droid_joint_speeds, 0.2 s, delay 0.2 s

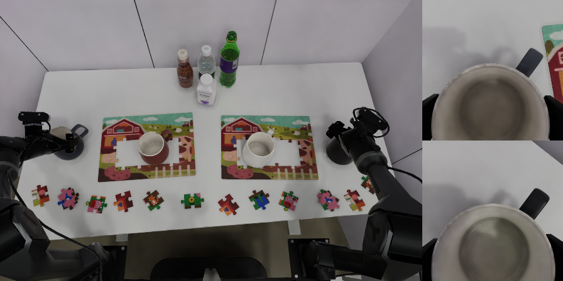R joints -12 88 -49 -37 37 63, 318 -441 79, 32 -41 -86, -74 -67 4, 86. L joints 33 90 -55 -35 37 59, 348 438 79, 52 -6 -85, -7 -100 3, 87. Camera 11 -3 848, 39 -2 -92, -3 -100 1

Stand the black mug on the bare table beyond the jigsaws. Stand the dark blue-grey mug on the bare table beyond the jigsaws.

[0.00, -0.01, 0.02, 0.00, -0.02, -0.01, 0.28, -0.01, 0.00, 0.02, 0.00, -0.02, -0.01, 0.28]
